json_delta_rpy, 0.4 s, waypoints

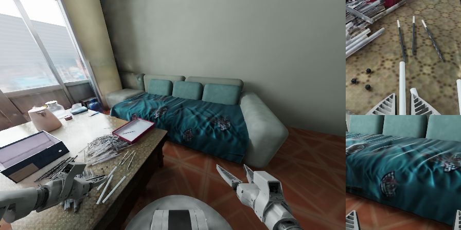R 333 -257 133, 93 0 -37, 0 -100 0, 119. L 344 401 33, 65 -19 -74, -28 -96 0, 16. Base. Camera 37 23 593, 87 0 -49, 0 -100 -1

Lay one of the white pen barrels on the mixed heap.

{"right": {"position": {"x": -0.1, "y": 0.0, "z": -0.1}}, "left": {"position": {"x": 6.0, "y": -1.2, "z": -15.8}, "rotation": {"roll": 0.1, "pitch": -0.4, "yaw": -0.1}, "grip": 0.13}, "base": {"forward": -0.1, "left": 0.1, "turn_left": 0.0}}
